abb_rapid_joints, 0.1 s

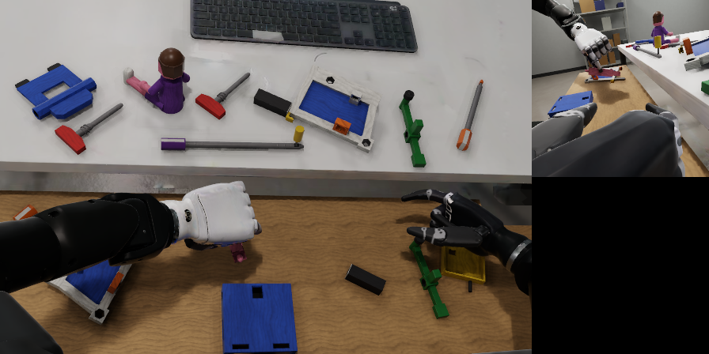R joints -23 -16 -11 38 -1 -2 43, 472 -142 -10, 6 100 -2, 99 -6 -15, 55, tips -22 81 169, -24 151 176, -27 102 120, -46 104 116, -64 103 111. L joints -53 42 -84 11 54 -9 16, 424 124 -32, 26 -18 -95, 29 -92 26, 16, tips -5 94 163, -4 134 173, 7 99 122, 26 105 118, 44 109 116. Camera 8 192 713, 57 -13 -81, -2 -99 14
T_ROB_R: MoveAbsJ [-23.0,-15.6,-11.1,38.5,-1.0,-2.1,43.4], vmax, fine, tool0;
T_ROB_R: g_MoveTo 55.1;
T_ROB_R: Set_thumb [-22.2,81.0,169.2];
T_ROB_R: Set_index [-23.7,150.8,176.1];
T_ROB_R: Set_middle [-27.0,101.9,120.4];
T_ROB_R: Set_ring [-45.6,104.1,115.9];
T_ROB_R: Set_little [-63.9,102.5,111.1];
T_ROB_L: MoveAbsJ [-52.7,42.1,-84.2,11.5,53.5,-8.9,15.6], vmax, fine, tool0;
T_ROB_L: g_MoveTo 16.3;
T_ROB_L: Set_thumb [-5.4,94.5,163.3];
T_ROB_L: Set_index [-4.4,134.2,173.4];
T_ROB_L: Set_middle [6.6,99.2,121.5];
T_ROB_L: Set_ring [25.7,105.5,118.1];
T_ROB_L: Set_little [44.3,108.6,115.7];

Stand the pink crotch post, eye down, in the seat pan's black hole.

T_ROB_R: g_MoveTo 60.3;
T_ROB_R: Set_thumb [-22.2,81.8,169.1];
T_ROB_R: Set_index [-23.7,150.6,176.1];
T_ROB_L: MoveAbsJ [-50.7,43.1,-81.7,9.6,46.3,-8.2,13.8], vmax, fine, tool0;
T_ROB_L: g_MoveTo 0.0;
